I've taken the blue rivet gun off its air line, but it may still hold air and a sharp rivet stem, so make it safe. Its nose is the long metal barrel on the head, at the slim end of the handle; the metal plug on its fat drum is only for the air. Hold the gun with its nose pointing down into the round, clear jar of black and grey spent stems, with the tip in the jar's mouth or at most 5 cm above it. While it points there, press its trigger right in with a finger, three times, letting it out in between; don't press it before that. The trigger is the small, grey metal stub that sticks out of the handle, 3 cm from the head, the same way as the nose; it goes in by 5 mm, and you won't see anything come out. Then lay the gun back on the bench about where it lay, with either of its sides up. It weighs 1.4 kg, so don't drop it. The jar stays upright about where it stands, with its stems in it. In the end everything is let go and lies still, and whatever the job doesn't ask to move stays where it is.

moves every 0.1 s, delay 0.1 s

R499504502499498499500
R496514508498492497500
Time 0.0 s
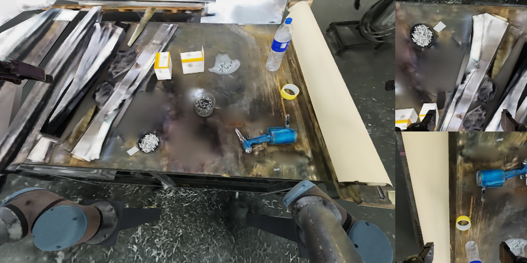C564 R631586316502587550400499505088 L383588330504589546400502505088

R491531517496482493500
R482551527493471488500
R470572535491459484500
R455592540489449479500
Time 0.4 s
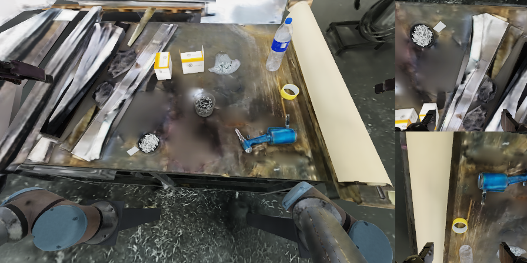C564 R629593320500588547400504492088 L383588330504589546400502505088

R438609540488440476500
R446588530491451481500
R433597524491446479500
R421604514491442477500
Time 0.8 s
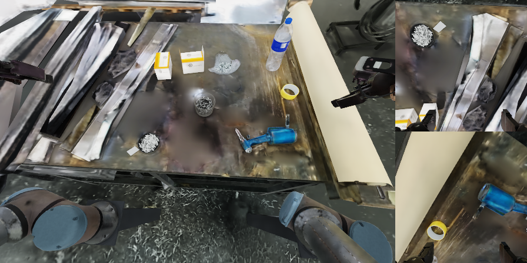C564 R617615329497593538415518450088 L383588330504589546400502505088

R435584508493453481500
R424593498493448479500
R418596487493444478500
R434577486495456483500
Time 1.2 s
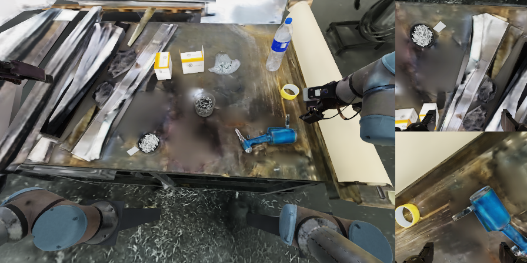C564 R600638332499595530449525418088 L383588330504589546400502505088

R430580476495452481500
R432577468495452481500
R435574462496452481500
R443566462496457483500
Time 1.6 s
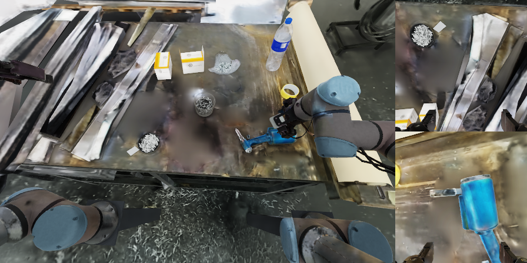C564 R583658327502597526490526404088 L383588330504589546400502505088

R457550468497466487500
R472533477498478491500
R484519486499487495500
R492509493500493497500
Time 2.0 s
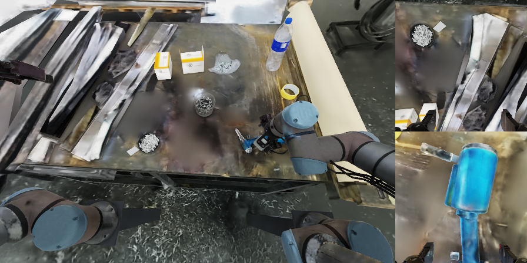C564 R572671320506597524522522405088 L383588330504589546400502505088

R496504497500497499500
R498502499
hold
hold
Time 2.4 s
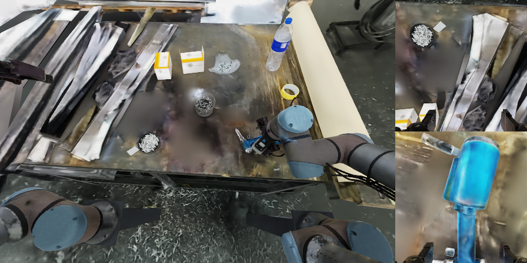C564 R570672318507597524526522406088 L383588330504589546400502505088

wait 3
R502505501
R504511502
R505516504500500500478
R506519505500500500478
R505516504500500500478
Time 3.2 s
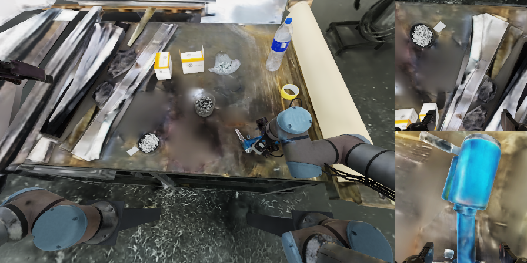C564 R570675319507597524526522406088 L383588330504589546400502505088

R504516504
R504515504500501500486
R503514503
R503514504
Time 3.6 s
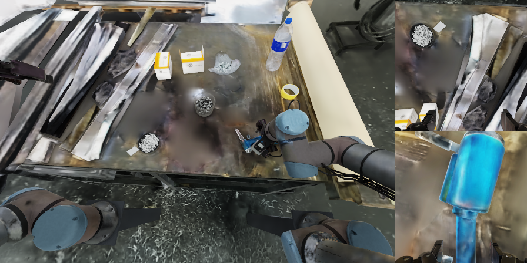C564 R571679320507597524526522406066 L383588330504589546400502505088

R502514503
R502513503
R502512503
R502511503
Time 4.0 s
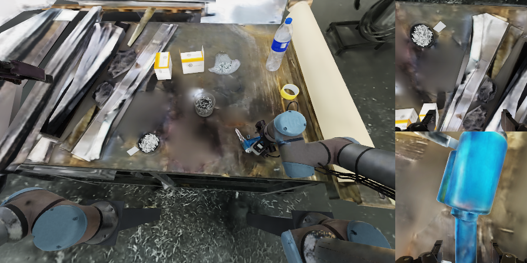C564 R572682320507597524526522406066 L383588330504589546400502505088

R502510503
R502509503
R501508502
R501508502
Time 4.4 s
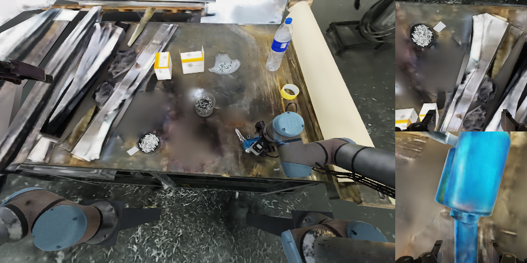C564 R572684321507597524526522406066 L383588330504589546400502505088

R501507502
R501506502
R501505502
R501505501
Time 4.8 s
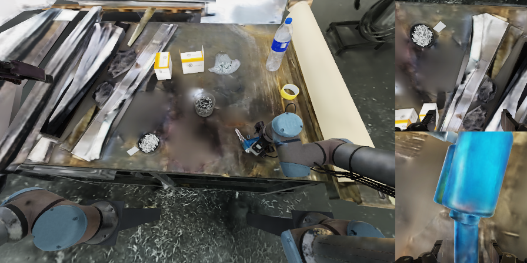C564 R572686321507597524526522406066 L383588330504589546400502505088

R501504501
R501504501
R501504501
R501504501
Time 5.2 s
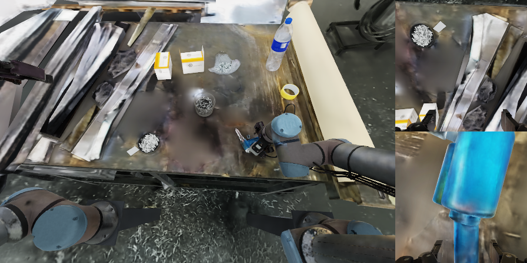C564 R572687322507597524526522406066 L383588330504589546400502505088

R501504501
R501504501
R501504501
R501504502
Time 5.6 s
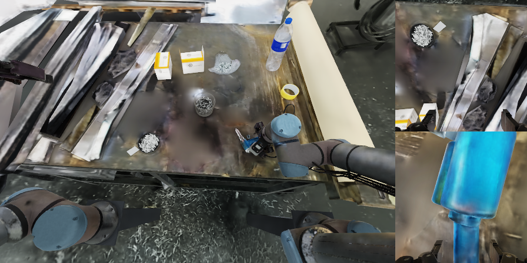C564 R572688322507597524526522406066 L383588330504589546400502505088

R501504502
R501504501
R501503501
R500502501
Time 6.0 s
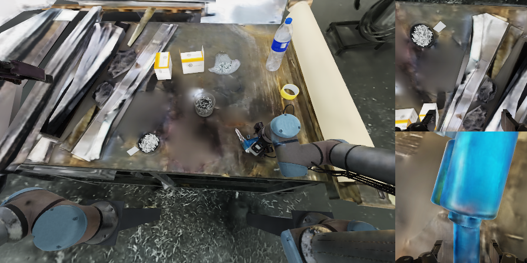C564 R573689322507597524526522406066 L383588330504589546400502505088

hold
hold
hold
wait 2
R500499501500500500460
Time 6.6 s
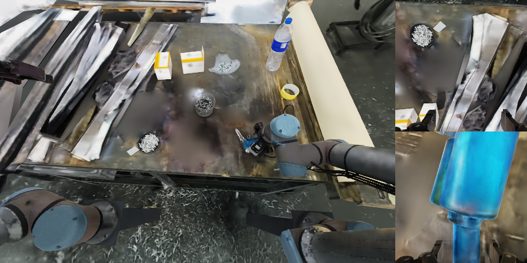C564 R573690322507597524526522406066 L383588330504589546400502505088

R501500500500500500460
R501500500500500500460
hold
R500500499500500500460
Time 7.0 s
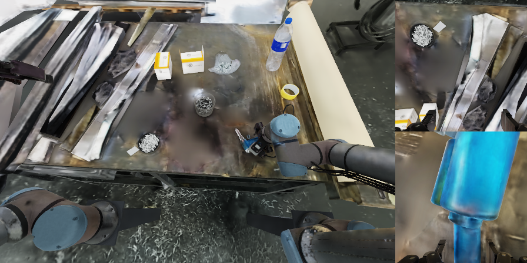C564 R573689322507597524525522406049 L383588330504589546400502505088

R500500499500499500460
R500500499500500500464
R500500499500500500464
R500497500500500500464
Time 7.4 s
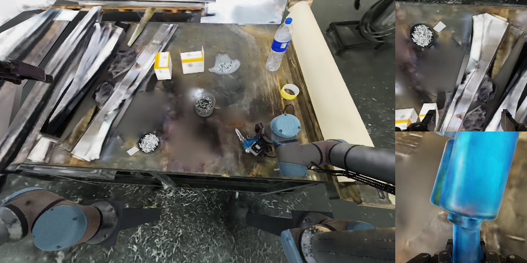C564 R573689322507597524526522406036 L383588330504589546400502505088

R500494500
R500488500
R500482501
R499478502
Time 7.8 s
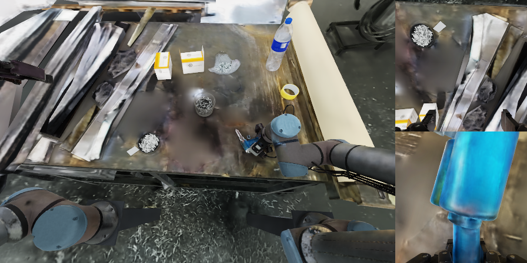C564 R573689322507597523526521406036 L383588330504589546400502505088

R499476503
R499475503
R499475503
R499477502
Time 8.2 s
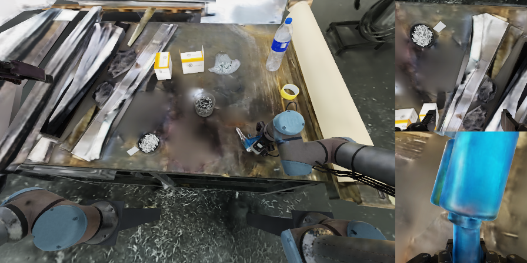C564 R573683322507597523526521406036 L383588330504589546400502505088

R499480502
R499484502
R499488502
R499491503
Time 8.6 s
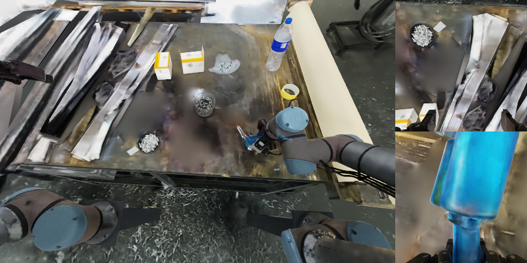C564 R573679322507597523526521406036 L383588330504589546400502505088

R499494503
R499496503
R499497502
R499497502
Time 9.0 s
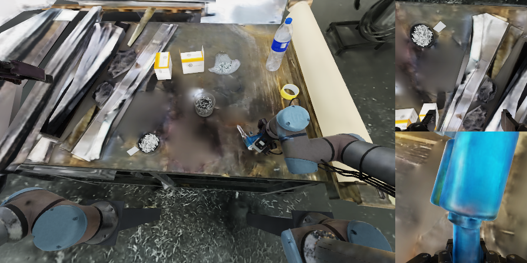C564 R573678322507597524526521406036 L383588330504589546400502505088

R500497502
R500498502
hold
hold
hold
